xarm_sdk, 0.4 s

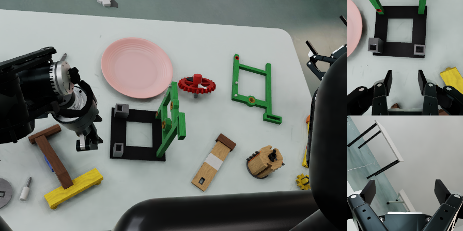R 515 -414 273, 94 33 1, 17 -51 84, 87. L 359 107 72, 8 -40 -91, -99 5 -11, 48. Camera 3 203 857, 42 -30 -85, -15 -95 27
right.set_servo_cartesian([514.7, -413.6, 273.1, 89.5, -32.6, 109.4])
right.set_gripper_position(850)
left.set_servo_cartesian([358.6, 107.1, 72.4, -173.2, -23.2, -95.4])
left.set_gripper_position(470)

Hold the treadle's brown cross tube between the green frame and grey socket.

right.set_servo_cartesian([514.6, -413.8, 273.3, 89.5, -32.6, 109.4])
left.set_servo_cartesian([332.1, 70.8, 48.2, -179.3, -16.7, -96.2])
left.set_gripper_position(462)
